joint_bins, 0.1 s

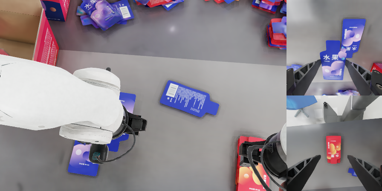R joints 5 -18 -16 -136 -13 -21 79, 260 -199 120, 0 -1 -100, 8 100 -1, 77. L joints -24 -53 48 -125 22 -3 -50, 334 110 68, 22 -2 -97, 8 100 0, 65. Camera 98 28 787, 39 3 -92, 9 -100 0

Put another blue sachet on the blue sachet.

128 128 128 128 128 128 128 239 128 131 130 125 132 129 128 187
